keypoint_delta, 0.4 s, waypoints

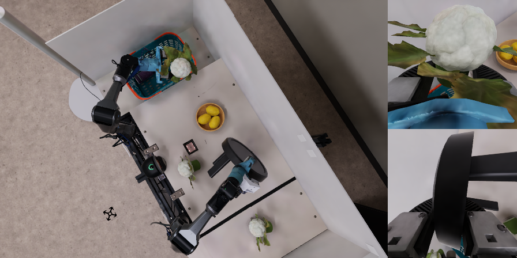R 239 1195 -21, 46 77 44, -51 63 -58, 35. L -73 1219 427, 89 43 11, -2 30 -95, 58. Camera 1597, 0 99 10, 100 0 0

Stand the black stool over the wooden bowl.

R481463508507445530553410579 L500500500501488539499512461
